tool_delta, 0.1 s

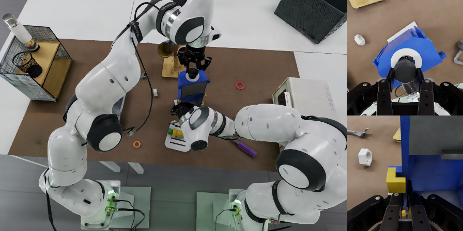R 43 965 514, -21 50 84, 97 0 24, 7. L 91 734 549, 0 100 -7, 94 -2 -34, 40. Camera 1045, 1 91 41, 100 -1 0

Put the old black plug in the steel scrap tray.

R500500500500500500494 L502502490501500500460
